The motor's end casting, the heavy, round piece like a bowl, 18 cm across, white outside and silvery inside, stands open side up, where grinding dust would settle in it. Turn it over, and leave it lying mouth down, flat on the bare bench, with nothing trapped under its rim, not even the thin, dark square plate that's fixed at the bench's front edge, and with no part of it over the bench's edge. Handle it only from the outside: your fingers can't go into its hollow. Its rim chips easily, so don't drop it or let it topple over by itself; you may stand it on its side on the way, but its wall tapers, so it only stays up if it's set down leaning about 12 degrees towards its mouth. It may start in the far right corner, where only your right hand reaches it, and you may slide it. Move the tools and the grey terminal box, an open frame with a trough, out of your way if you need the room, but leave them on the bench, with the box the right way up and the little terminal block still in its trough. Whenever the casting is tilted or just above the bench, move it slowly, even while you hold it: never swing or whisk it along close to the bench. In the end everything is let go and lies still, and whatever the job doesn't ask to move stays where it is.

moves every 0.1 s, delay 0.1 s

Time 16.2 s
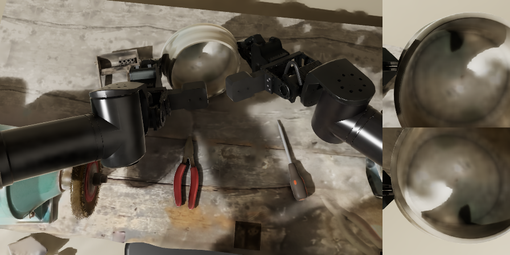C573 R528696363455557569486419557000e603639257 L479696351507557582514581443000e421620262

R495494485 L512493488
R495495485 L512494488
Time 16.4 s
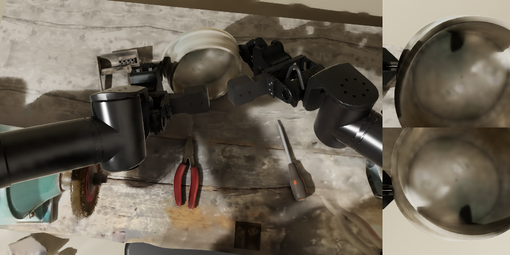C573 R529695361455557569486419557000e605639256 L480695349507556582514581443000e420620262

R495496485 L512495488
R495498485 L512496488
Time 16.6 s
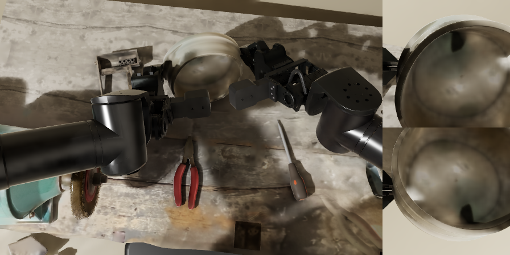C573 R529694358455556569486419557000e607638255 L480695346507556582514581443000e420620262

R494498489 L511497491
R493500490 L510498493
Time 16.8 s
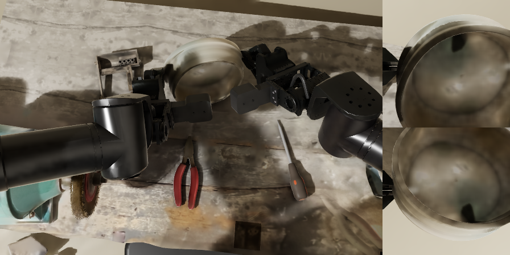C573 R530694356455556569486419557000e608638254 L481694344507556582514581443000e419620262

R493500490 L510498493
R493501489 L510499492
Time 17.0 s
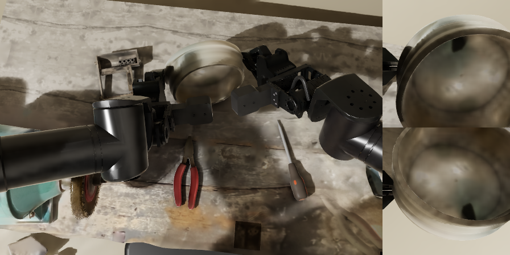C573 R530694355455556570486419557000e609638253 L481694343507556583514581444000e419620262

R493501489 L510499493
R493501489 L510499493
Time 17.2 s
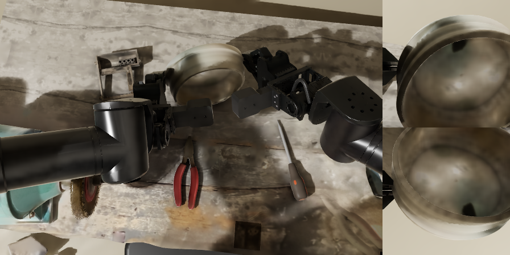C573 R530694354455556570486419556000e610638252 L481694342507556583514582444000e419620261

R493501489 L510498492
R493501491 L510499494
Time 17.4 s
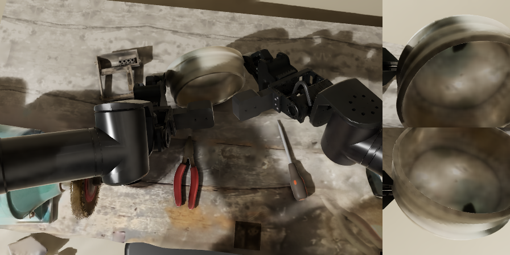C573 R531694353455556570486418556000e611638252 L482694341507556583514582444000e419620261

R492501493 L509499497
R492501494 L508499498
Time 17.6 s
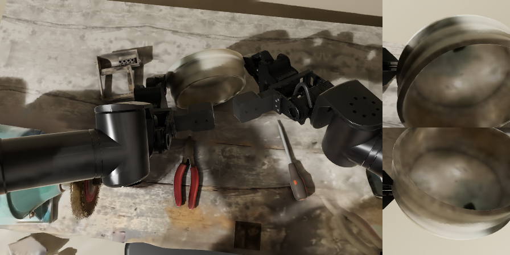C573 R531694353455556570486418556000e611638252 L482694340507556583514582444000e419620261

R492501495 L508499498
R492501495 L509499498
R492501495 L509499498
R492501495 L508499498
R492501495 L508499498
R492501495 L508499498
R492501495 L508498498
R492501495 L509499498
R492501495 L508499498
R492501495 L508499498
R492501495 L508499498
R493501491 L509499495
R494502487 L510499491
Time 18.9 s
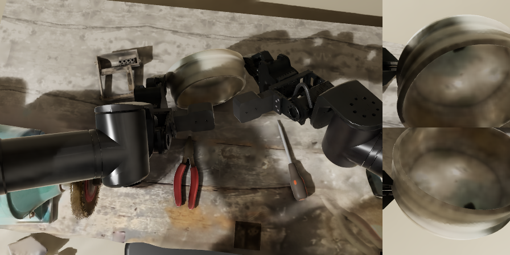C573 R531694352455556570486418556000e611637251 L482694340507556583514582444000e419620261

R495502486 L510499489
R495502486 L510499489
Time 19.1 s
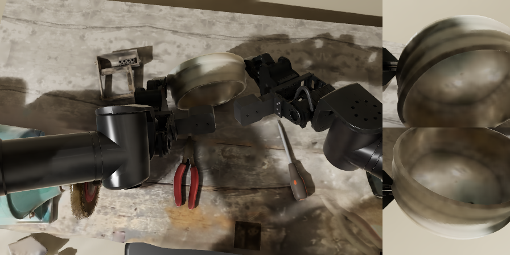C573 R531694350455556570486418556000e613637250 L482694338507556583514582444000e418621261

R496502486 L509499489
R496502486 L509499490
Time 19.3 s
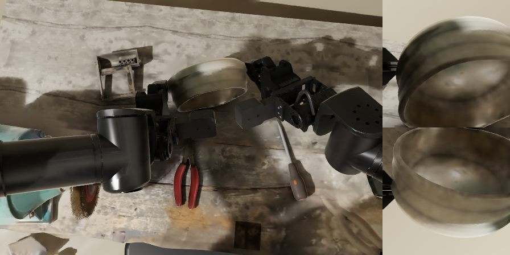C573 R532694349455556570486419556000e614637249 L483695336508556582514581444000e418621261

R497501491 L507499494
R497501496 L505499498
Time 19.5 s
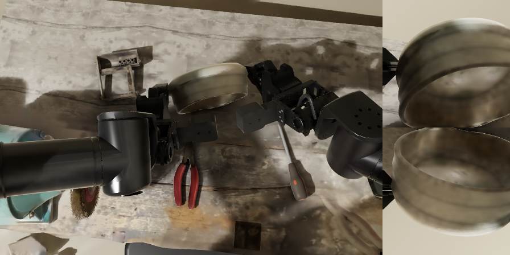C573 R532694347455556570486418556000e615637248 L483695335508556583514581444000e418621261

R498501498 L503500499
R500501499 L502500499
